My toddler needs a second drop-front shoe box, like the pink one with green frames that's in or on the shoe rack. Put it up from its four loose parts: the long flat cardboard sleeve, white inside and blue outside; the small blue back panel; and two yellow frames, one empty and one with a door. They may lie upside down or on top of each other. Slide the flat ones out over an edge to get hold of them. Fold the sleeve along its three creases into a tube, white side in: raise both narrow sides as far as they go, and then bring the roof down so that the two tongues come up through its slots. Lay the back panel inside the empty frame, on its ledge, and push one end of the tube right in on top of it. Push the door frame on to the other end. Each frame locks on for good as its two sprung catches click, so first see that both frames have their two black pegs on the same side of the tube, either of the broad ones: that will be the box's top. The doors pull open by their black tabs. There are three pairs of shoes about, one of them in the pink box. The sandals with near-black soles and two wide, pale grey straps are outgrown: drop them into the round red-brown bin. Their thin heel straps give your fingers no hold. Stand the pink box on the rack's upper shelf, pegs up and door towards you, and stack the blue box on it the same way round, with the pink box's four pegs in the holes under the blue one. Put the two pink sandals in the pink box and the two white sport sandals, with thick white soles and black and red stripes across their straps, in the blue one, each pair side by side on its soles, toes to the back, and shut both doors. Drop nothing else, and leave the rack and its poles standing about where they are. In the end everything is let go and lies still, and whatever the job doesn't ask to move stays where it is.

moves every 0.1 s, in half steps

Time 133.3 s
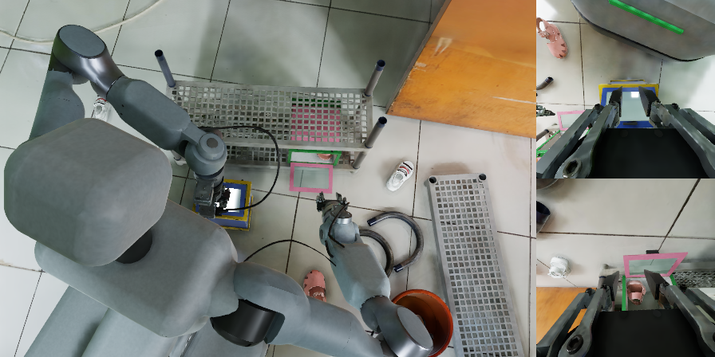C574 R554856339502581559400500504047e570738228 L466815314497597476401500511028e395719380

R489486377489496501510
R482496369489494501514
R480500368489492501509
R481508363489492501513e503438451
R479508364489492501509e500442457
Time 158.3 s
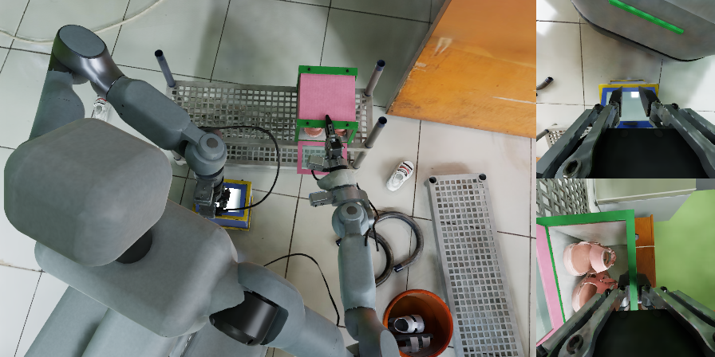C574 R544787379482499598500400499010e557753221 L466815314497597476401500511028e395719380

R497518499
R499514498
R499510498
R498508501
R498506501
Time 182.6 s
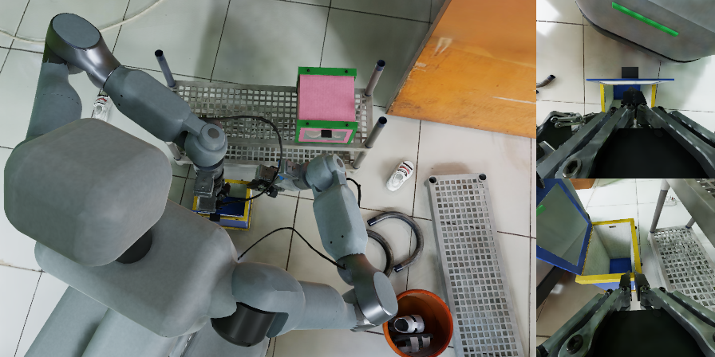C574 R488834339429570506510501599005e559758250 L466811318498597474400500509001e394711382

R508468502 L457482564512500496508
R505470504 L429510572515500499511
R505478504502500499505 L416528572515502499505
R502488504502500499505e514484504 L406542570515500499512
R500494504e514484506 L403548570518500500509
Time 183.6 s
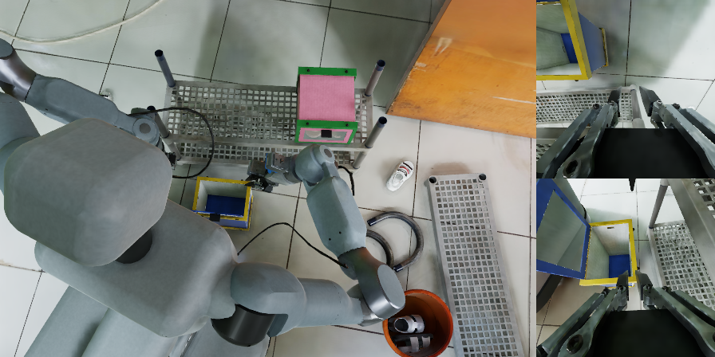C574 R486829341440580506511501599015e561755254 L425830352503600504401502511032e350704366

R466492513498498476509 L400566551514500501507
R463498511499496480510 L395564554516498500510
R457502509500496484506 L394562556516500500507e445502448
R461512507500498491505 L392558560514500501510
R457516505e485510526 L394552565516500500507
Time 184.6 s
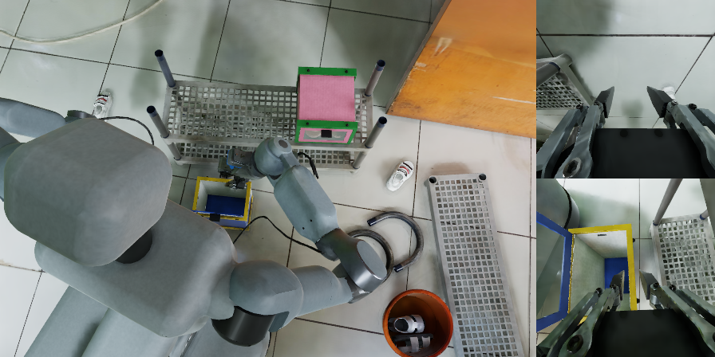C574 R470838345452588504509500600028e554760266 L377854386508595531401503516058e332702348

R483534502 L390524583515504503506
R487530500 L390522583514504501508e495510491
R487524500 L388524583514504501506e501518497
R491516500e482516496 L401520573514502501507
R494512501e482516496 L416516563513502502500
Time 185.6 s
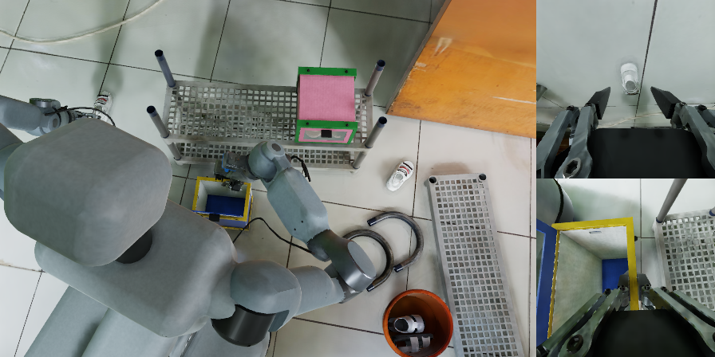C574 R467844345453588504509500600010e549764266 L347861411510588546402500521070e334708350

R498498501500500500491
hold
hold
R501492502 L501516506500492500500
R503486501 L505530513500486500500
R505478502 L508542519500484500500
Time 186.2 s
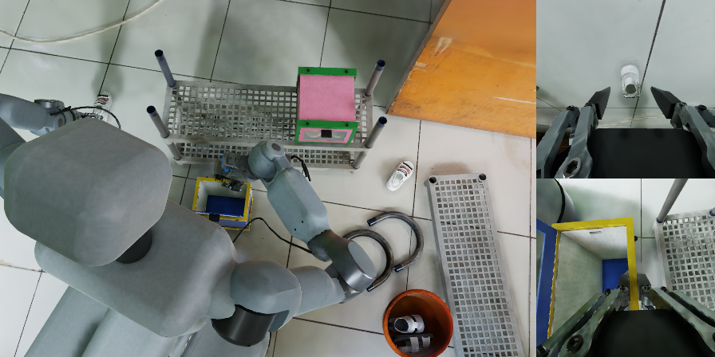C574 R467843344453588504509501600010e550764266 L348865412507589546401501515070e337711352

R506472503 L502546524500484500500
R503468505 L499544523501488502500
R503470505 L500538525501492502500
R504470503 L498534522
R504470503 L497530520
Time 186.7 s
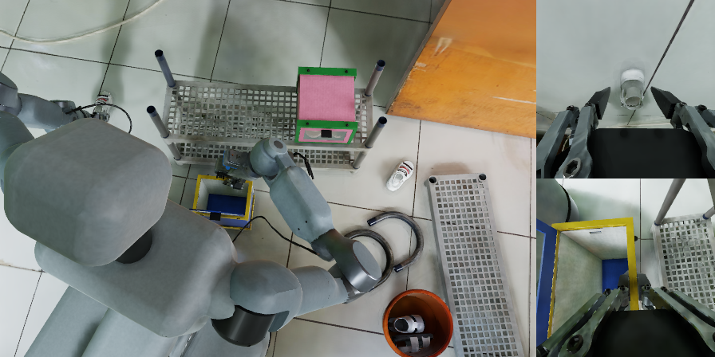C574 R469837344453588504509501600010e552762266 L349875417504589546400501506070e345721357

R502472504 L495524516501500502496
R503476505 L496520514
R504482503 L497514511
R502486504 L498510508
R499490503 L498504505500500500460
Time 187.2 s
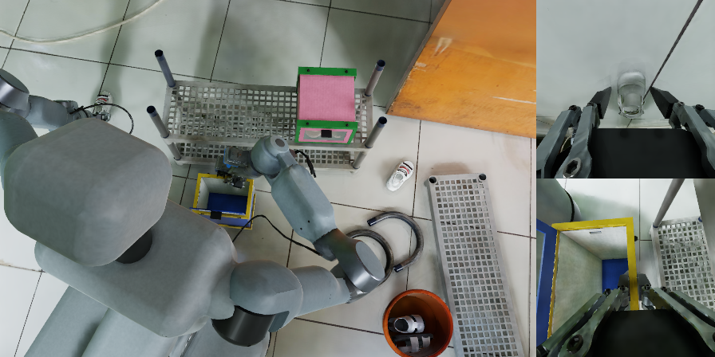C574 R470834344453588504509500600010e553761266 L349880420503589546400500507062e348726358

R499492503 L499500503500500500460
R499494503 L498500501500500500460
R499494503 L498500501500500500460
R499494503 L498500501500500500460
R499494503 L500500500500500500460
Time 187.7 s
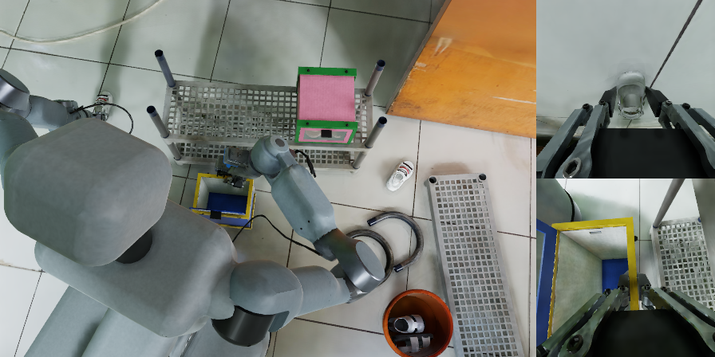C574 R469834344453588504509500600010e553761266 L349880420503589546400500507048e348726358

R499494503
R501498502
R501498502
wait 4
R503474501504496500491 L500478500
R507448501510494502491 L500458500
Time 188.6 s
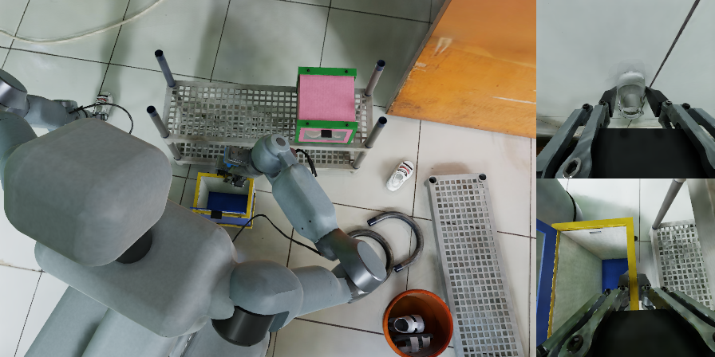C574 R470830344453588505508499600010e555759266 L348877419503589546400500507048e347723358

R508422502514492501491 L514434509
R509412500516490500491 L531424511499502498490
R508404502519490501491 L553416519501504497490
R508404502519490501491 L562412523501506497490
R508404502517490502491 L577410525501508497490
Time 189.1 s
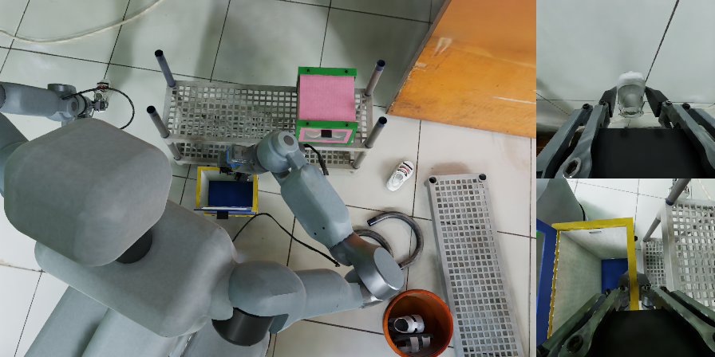C574 R473808344451586513500485599010e562752263 L356858422504589545401499510048e338709354

R508404502517488502491 L577406529503506496490
R513406502519490501491 L581406529503506496490
R513406502521490500491 L580406530501508497490
R514404504521490500491e535452493 L580404532501508497490
R514404509522492502491e535450493 L577404534503508496490
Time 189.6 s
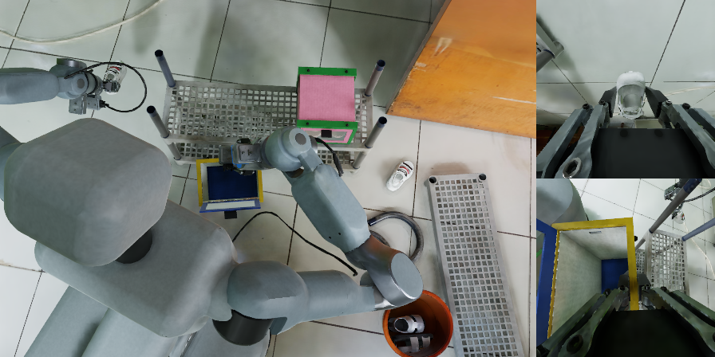C574 R476784345448583522491470595010e569744260 L374836428507589545401499517048e332700348

R519408515525492500491 L577404529503508496490
R519410515528492501491 L574404528504506498490
R522412520531494504491 L576404532504508498490
R526416523533496503491 L575404530501508497490
R528424526534498504491 L573404531503506496490
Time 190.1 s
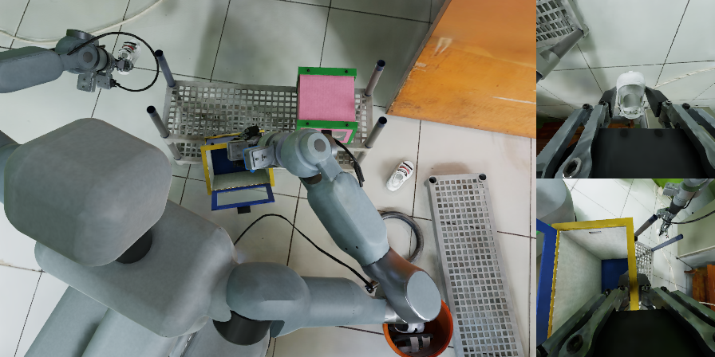C574 R481762349444573539487446583010e574736252 L391813434510589544403499523048e331698346

R528426528534498504491 L574402533504508498490e503504505
R531434529534498504491 L574404528502508499490e508504511
R530438531535500506491 L572406529501508497490
R535448531533500507491 L573410527502508499490
R537452530533500507491 L576406532504506498490
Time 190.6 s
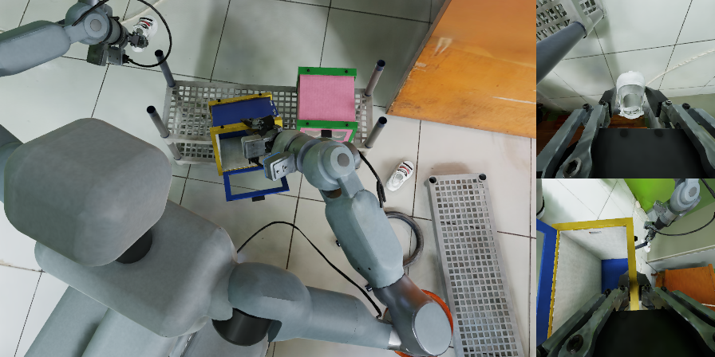C574 R488746357440555558489422562010e576731238 L408791440513589543404500529048e335697351

R546458532532504505491 L587420524504502498490
R554466533534506504491 L591430522504496498490
R564476531534506504491 L602456509502492499490
R571486528532508505491 L606474503502488499490
R585500527531510504491 L606498478500490500490
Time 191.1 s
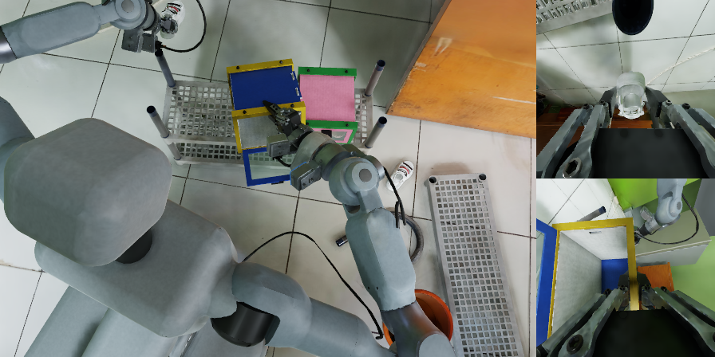C574 R503738364440531574494406535010e575725224 L433780442511589545403500522048e348696364

R590510524529512503491 L600512462500490500490
R599524520524514503491 L590530436
R602530516524514503491e483510468 L582538420
R602538516522514502491e481528476 L574544409
R602538516520516503491 L574548404
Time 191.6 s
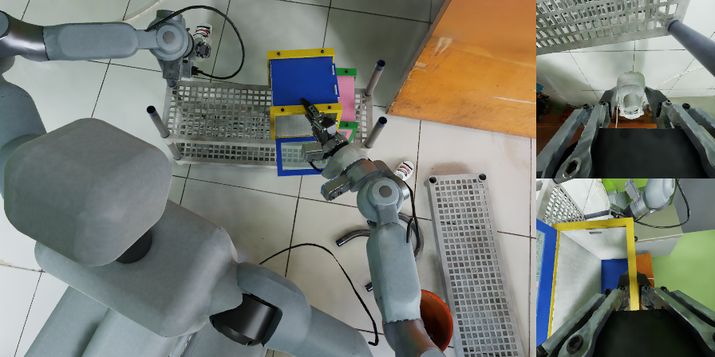C574 R526744369448512585498401513010e572725216 L455787425509588546402501518048e363698374

R593538521518514504491 L574548404
R584538526517512502491 L572546405
R564534534513510502491 L571546408
R547532541508508502491 L571546408
R524518537505504502491 L571546408
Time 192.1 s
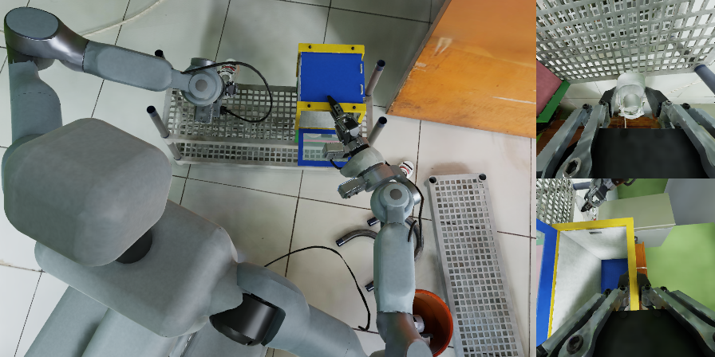C574 R541752376455502589500400502010e568737219 L473799402509589545402501519048e381705380

R512512532 L570546410
R503506523 L571548426
R502504517e508498519 L571550442e606514507
R503502510e513488511 L556540477e584494505
R502498504 L541526510
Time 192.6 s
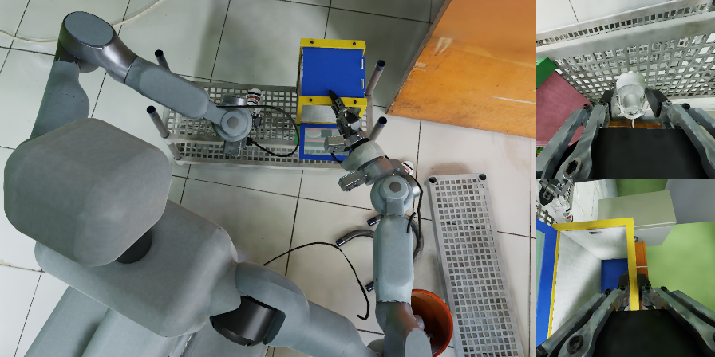C574 R542755380455502590500400502010e568740224 L490810387509589544402501520048e404711383

R501496502 L527514524
R500494500 L522512516
R500494500 L510508506e519484501
R500494500e506490503 L504502503e513482502
R500494500e506490503 L499496507
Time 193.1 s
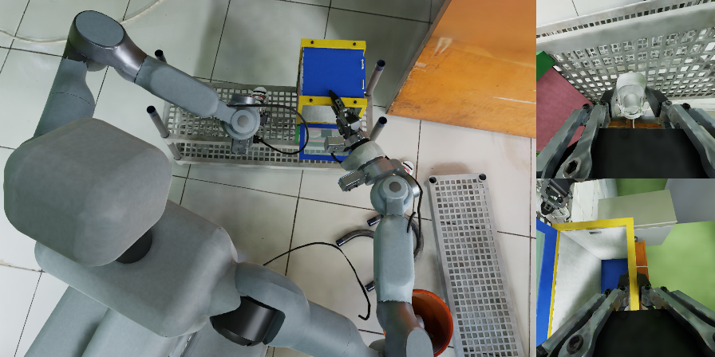C574 R542755380456502590500400502010e569739224 L494812389509589545402500519048e409709383

R500494500 L501496506
R500494500 L500498504
R500494500 L502498504
R501496502 L502498504
L500498504
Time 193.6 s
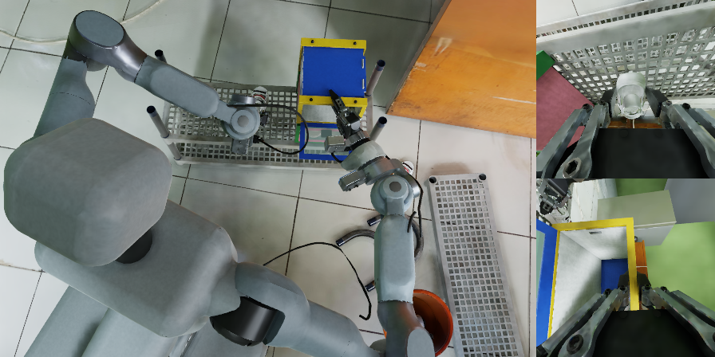C574 R542754381456501590500400501010e569738224 L494812389509589545402500519048e409709383

L500498504
L500498504
L500498504
L500498504
L502498504
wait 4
L500506500
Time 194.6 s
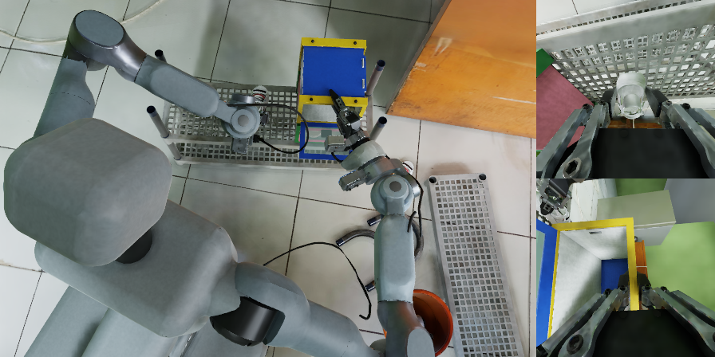C574 R542754381456501590500400501010e569738224 L494812390509589545402500519048e409709383

L500514500
L499522498
L498526496e515494499
L496520497e516486500
L497510504
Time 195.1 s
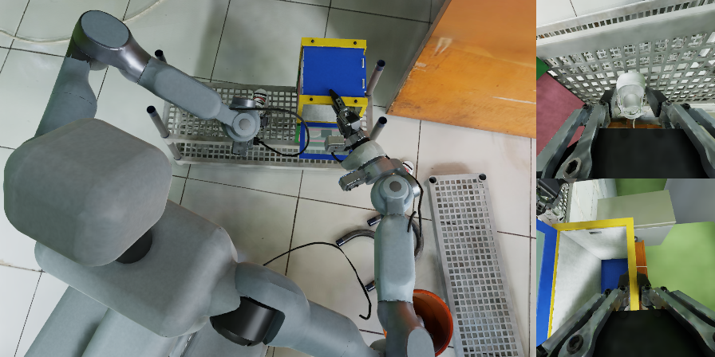C574 R542754381456501590500400501010e569738224 L494816390509589545402500519048e411709383

L499506503
L500506500
L499506498500502500517
L499506498500502500517e504494500
L496504497500500500515e506494499
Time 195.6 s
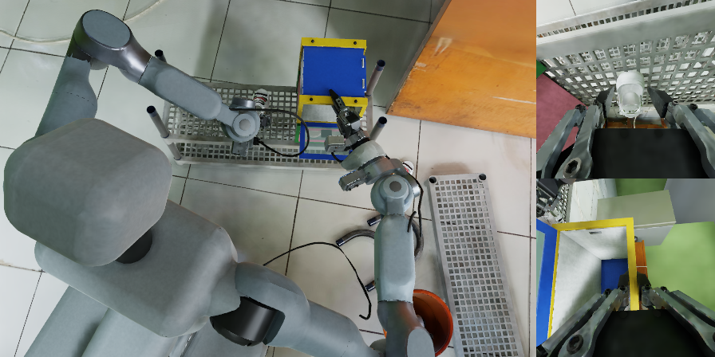C574 R542754381456501590500400501010e569738224 L494817390510589545402501520060e411708383

L497500499501500502505
hold
hold
hold
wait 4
L499480489
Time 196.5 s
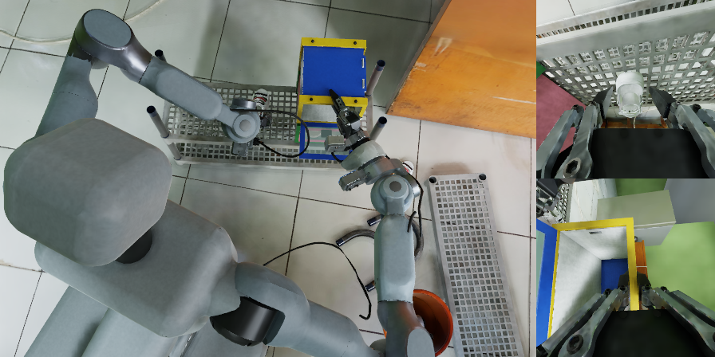C574 R542754381456501590500400501010e569738224 L493816390509589545402499520063e411706383

L496462480
L496438475500504496505
L492428477499508494505
L487430493501516488509e439438505
L484436508500524484507e410442501
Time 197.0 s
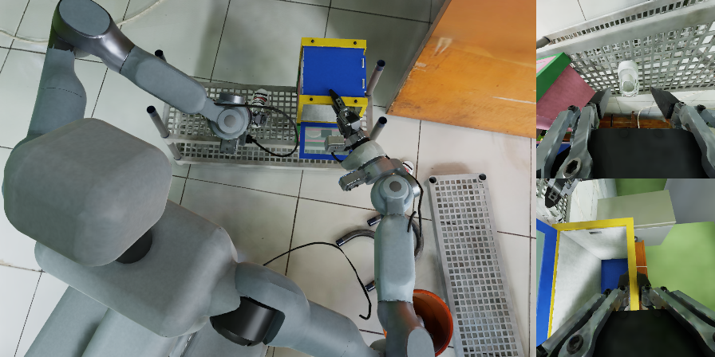C574 R542754381456501590500400501010e569738224 L491802387518588544404505528070e402697383

L470450534499532480511
L471460547498536476508
L465468557499536478512
L468472558499538478509
L466472564500536475512
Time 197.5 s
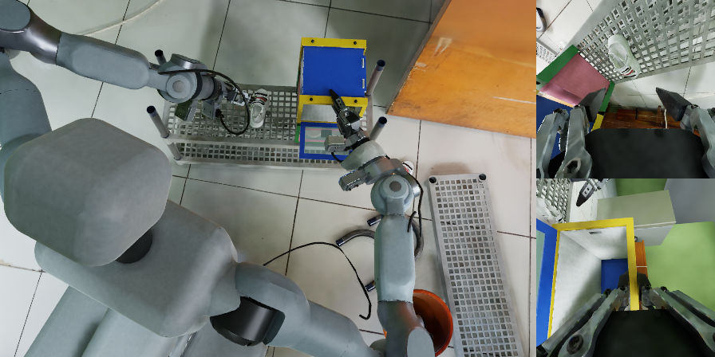C574 R542754381456501590500400501010e569738224 L485792399550581532423524559086e368690376

L462474570498534476509
L467478561499530480510
L472480558500524484506
L480488543501516488505
L484492534500510491500
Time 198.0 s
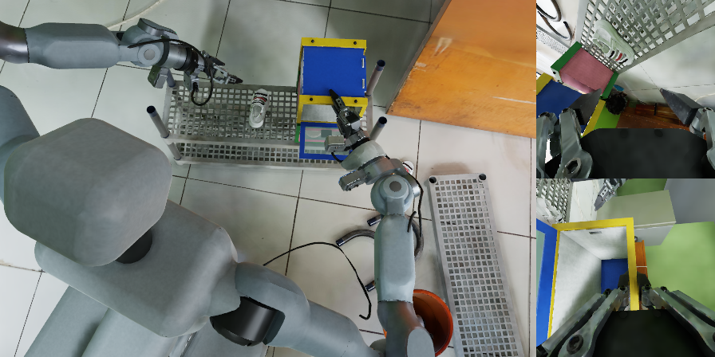C574 R542754381456501590500400501010e569738224 L479787411567572517444535575098e354690368

L492494515500506496500
L495500507
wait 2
R500502500
R502504499
R502506499
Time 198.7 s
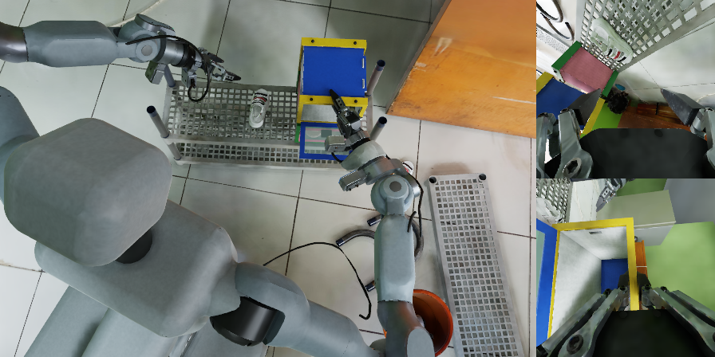C574 R542754381456501590500400501010e569738224 L478787412568571516445535576099e353691368

R504508498500498500491
R502508499
R504508500e509486504
R502504499e511482503
R504504498
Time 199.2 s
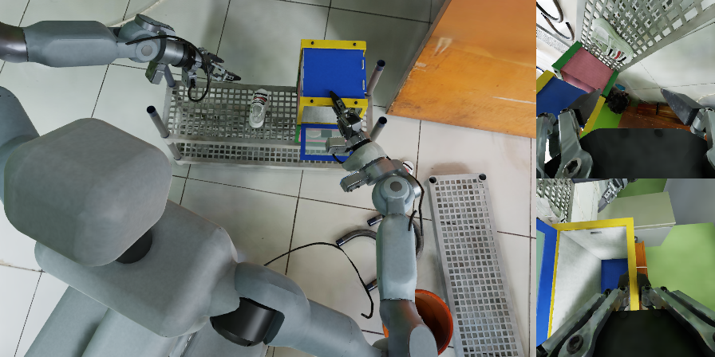C574 R542756380455501589500400501010e570737225 L479787412568571516445536576099e353691368

hold
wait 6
R501504502
R501508502
R498510501
R497512499
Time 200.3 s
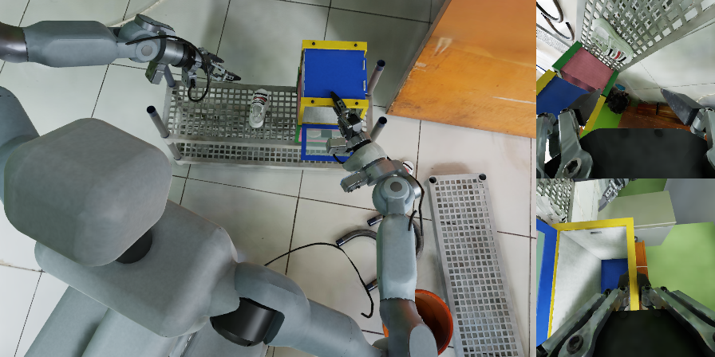C574 R543757381455501589500400501010e570737225 L479787412568571516445536576099e353691368

R497512499
R497514499e506492506
R497516499e507490505
R500514500
R500512500
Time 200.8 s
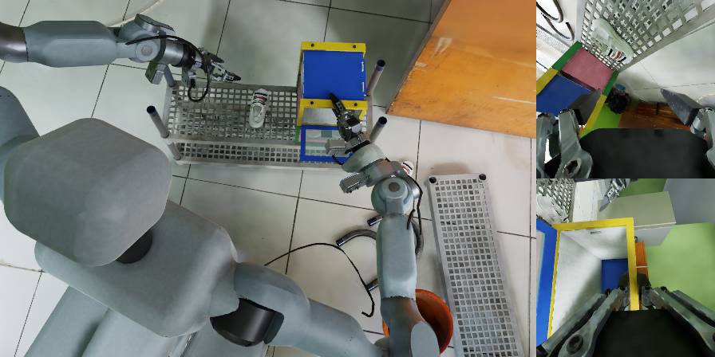C574 R543759381455500589501400500010e571736226 L479787412568571516445536576099e353691368

R500508500
R497506499
R497506499
R497506499
R497506499
R497506499
R497506499
R500506500
R500504500
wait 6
R500502500500500500514
hold
R500502500500500500511
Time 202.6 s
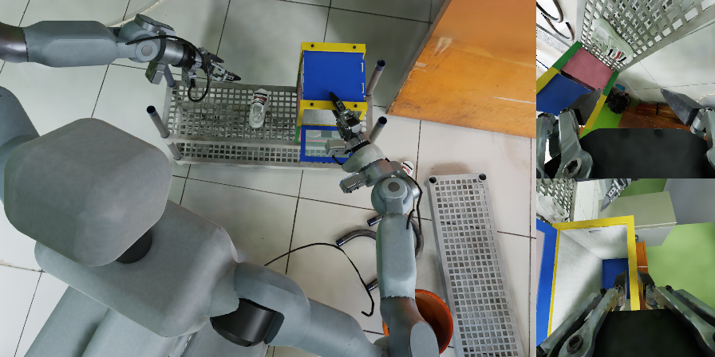C574 R543759381455500589500400501021e571736225 L479787412568571516445536576099e353691368

R499500498
R508500480500500500506
R517500459498500501506e513456473
R508506443496504509506e511444458
R492514438493510517500
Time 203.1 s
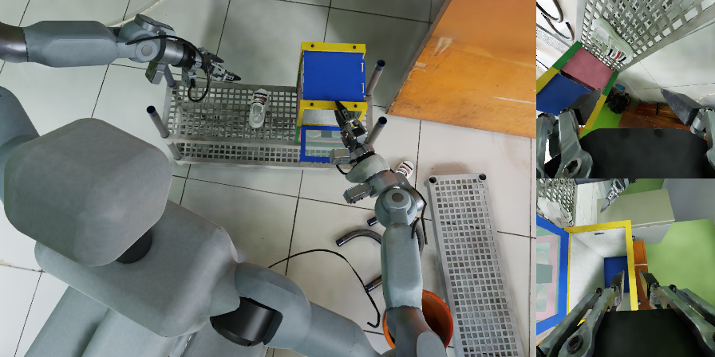C574 R546760373458500591504400502028e572729220 L479787412568571516445536576099e353691368

R456530442486514530505
R436532452484518538500
R416536461484518542507
R413536469484518542505
R414538478482518543506
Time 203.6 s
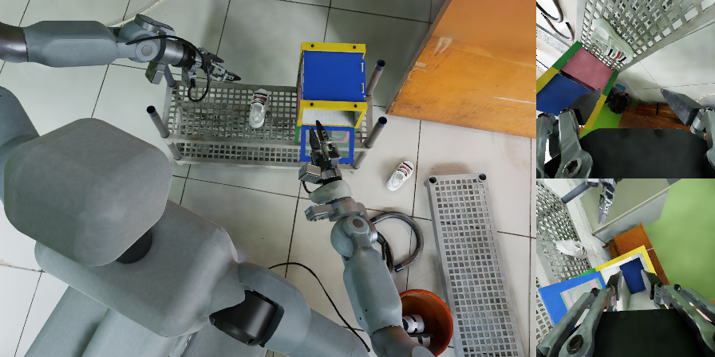C574 R531769363475502597539408512036e569727212 L479787412568571516445536576099e353691368

R418538482483518545500
R422542490483518545506e455570483
R426544494483518545505e445580486
R433544502483520545506
R437548504483518545500
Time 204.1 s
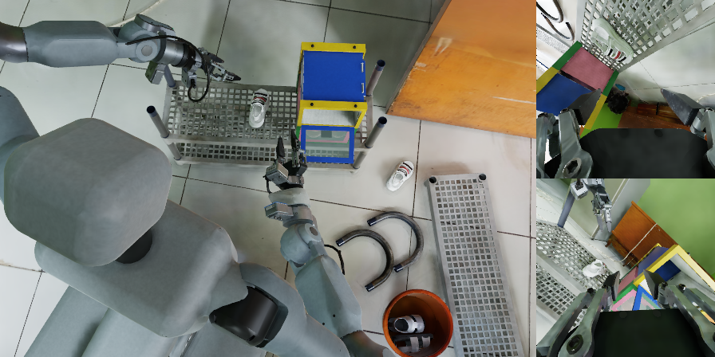C574 R514781362490510599573433514044e557745210 L479787412568571516445536576099e353691368

R436554512483518545506
R443558517483518545500
R447560524483518545506
R453566527482518543500
R454568533482518543505e406572523
